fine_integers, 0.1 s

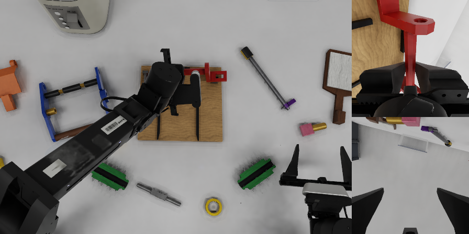R 244 -322 124, 99 -8 -8, 6 97 -23, 88. L 450 -8 73, 68 -37 -63, 71 12 69, 16. Camera 160 5 759, 24 0 -97, 2 -100 0
24431,-32198,12352,-1251,16558,-2442,8820,44974,-781,7293,16394,15750,3225,1587

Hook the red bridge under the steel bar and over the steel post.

24431,-32199,12349,-1250,16559,-2442,8820,44969,-204,7303,16386,15776,3270,0
